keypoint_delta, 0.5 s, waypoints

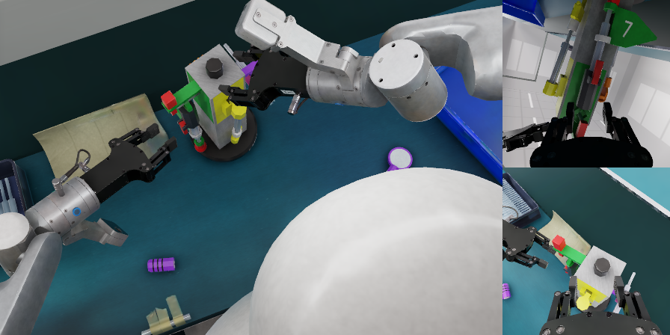R -18 716 331, -74 59 32, 36 -5 93, 45. L -142 835 275, 68 29 68, -73 30 61, 35. Camera 1034, 0 96 27, 100 0 0

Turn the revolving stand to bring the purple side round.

R516493541504502439467498457 L503513448467575471473527526
